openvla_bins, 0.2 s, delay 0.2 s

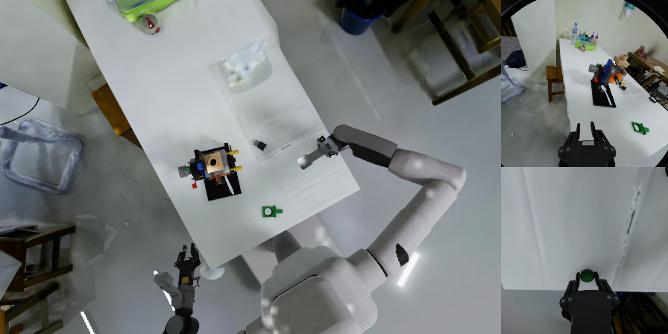R 295 -76 1308, 1 5 100, -52 -85 5, 35. L -223 293 1159, -4 -78 63, 94 -25 -25, 26. Camera 1318, -1 -5 -100

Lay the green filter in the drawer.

126 130 114 127 128 123 0 128 128 128 128 128 128 97
